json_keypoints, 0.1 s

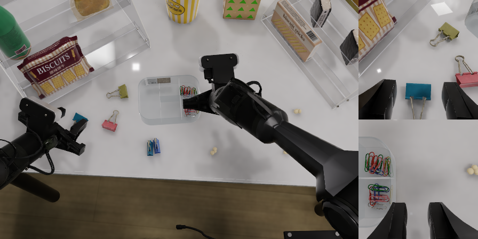R 352 -67 82, 42 5 -91, 12 -99 0, 18. L 307 263 53, 71 -37 -59, -46 -89 0, 42. Camera 7 6 850, 36 1 -93, 4 -100 0
{"right": {"points": [302.1, -72.8, 191.1, 349.8, -48.0, 82.2, 354.4, -85.7, 82.2]}, "left": {"points": [221.2, 308.2, 123.8, 292.5, 236.1, 52.5, 321.2, 290.8, 52.6]}}

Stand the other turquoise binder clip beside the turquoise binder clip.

{"right": {"points": [302.4, -72.9, 191.3, 350.0, -48.3, 82.3, 354.5, -85.7, 82.3]}, "left": {"points": [221.6, 308.8, 122.3, 292.6, 237.0, 50.5, 321.1, 291.7, 50.4]}}
